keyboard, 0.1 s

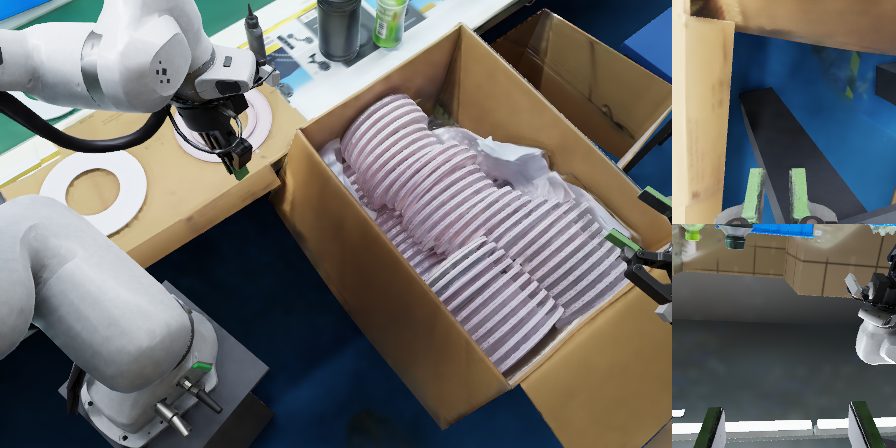R 383 607 294, -73 0 69, -68 14 -72, 71. L -161 722 433, 18 97 -19, 69 -26 -67, 19. Camera 863, 0 91 42, 100 0 0

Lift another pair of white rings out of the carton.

L> d15 f1 s3
